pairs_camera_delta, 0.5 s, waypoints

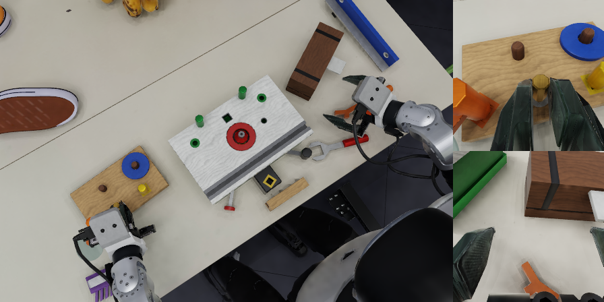R 229 -108 768, -69 -34 64, 49 -87 6, 82. L -210 107 724, -34 -65 68, 92 -38 10, 12. Camera 771, 1 -25 -97

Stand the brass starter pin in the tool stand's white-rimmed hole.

R: position x=+0 y=+0 z=+0 | L: position x=+1 y=+1 z=+5 rotation rx=-0.4 ry=+0.5 rz=-0.1 grip=-12
